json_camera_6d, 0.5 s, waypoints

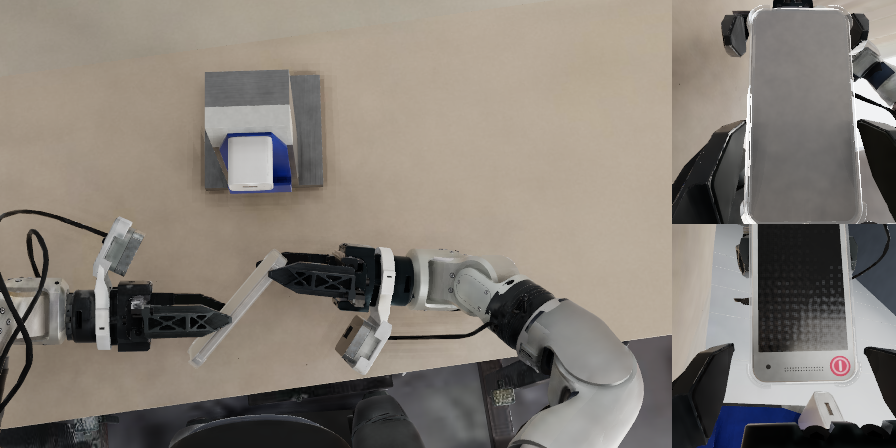R -58 44 838, -98 -9 -17, 17 7 -98, 80. L -112 85 830, 98 0 18, 18 7 -98, 62. Camera 935, 0 -24 -97
{"right": {"position": [-0.058, 0.044, 0.838], "rotation": [-0.104, 0.993, 0.056, 0.168, 0.073, -0.983], "gripper": 0.080}, "left": {"position": [-0.112, 0.085, 0.830], "rotation": [0.017, -0.997, -0.070, 0.177, 0.071, -0.982], "gripper": 0.062}}

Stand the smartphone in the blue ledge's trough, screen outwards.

{"right": {"position": [-0.059, 0.044, 0.836], "rotation": [-0.098, 0.994, 0.050, 0.167, 0.066, -0.984], "gripper": 0.024}, "left": {"position": [-0.112, 0.085, 0.829], "rotation": [0.018, -0.997, -0.070, 0.175, 0.072, -0.982], "gripper": 0.021}}
